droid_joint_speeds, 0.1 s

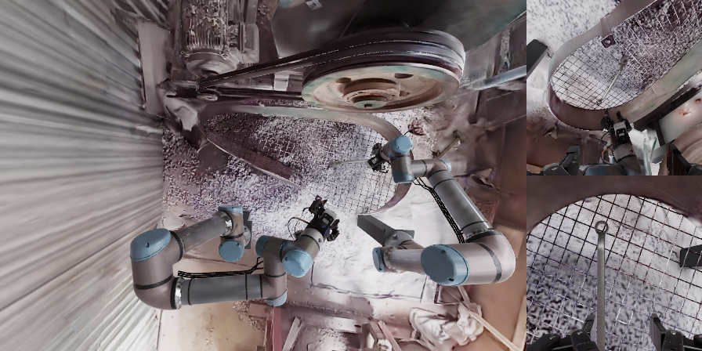R joints 97 -66 112 -122 -94 -89, 455 -276 497, -24 -8 -97, -96 -12 25, 58. L joints 5 -117 122 -131 -72 -22, 256 43 872, 37 -53 -77, 82 57 0, 87. Camera 459 299 1734, -10 2 -100, 5 -100 -2

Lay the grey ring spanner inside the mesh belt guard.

[0.00, 0.00, 0.01, -0.01, 0.00, 0.00, 0.33, 0.00, 0.00, 0.00, 0.00, 0.00, 0.00, 0.00]
